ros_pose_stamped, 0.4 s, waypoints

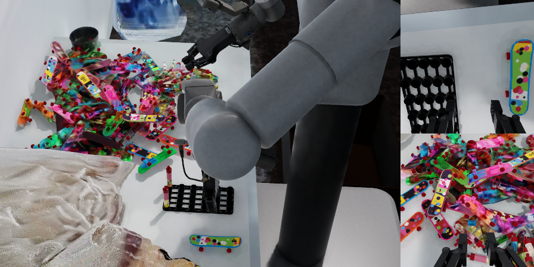R 314 -255 153, 80 33 -50, 37 -93 0, 21. L 230 140 74, -11 1 -99, 7 100 0, 40. Camera 213 945 1010, 4 -74 -68, -100 -6 0
right_pose: {position: {x: 0.3138, y: -0.2554, z: 0.1528}, orientation: {x: -0.849, y: -0.165, z: -0.492, w: 0.096}}
right_gripper: {position: 0.0210}
left_pose: {position: {x: 0.2301, y: 0.1402, z: 0.0741}, orientation: {x: -0.036, y: -0.998, z: -0.004, w: 0.055}}
left_gripper: {position: 0.0402}

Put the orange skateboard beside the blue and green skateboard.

right_pose: {position: {x: 0.3137, y: -0.2555, z: 0.1527}, orientation: {x: -0.850, y: -0.165, z: -0.492, w: 0.096}}
right_gripper: {position: 0.0217}
left_pose: {position: {x: 0.2701, y: -0.0276, z: 0.0813}, orientation: {x: -0.130, y: -0.991, z: 0.002, w: -0.013}}
left_gripper: {position: 0.0440}
